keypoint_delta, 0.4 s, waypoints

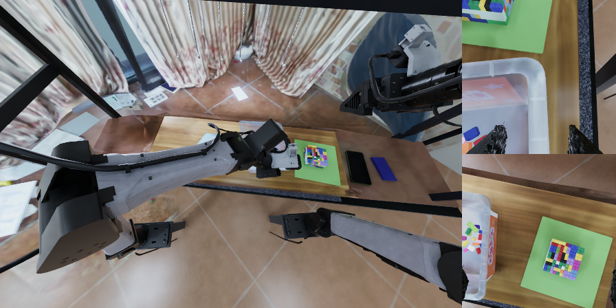R 334 236 242, -5 88 48, 100 0 9, 94. L 175 439 146, 69 73 0, -5 5 -100, 43. Camera 550, 2 91 41, 100 -2 0

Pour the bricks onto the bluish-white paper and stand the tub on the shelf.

R500500500 L508513503501502512495502504
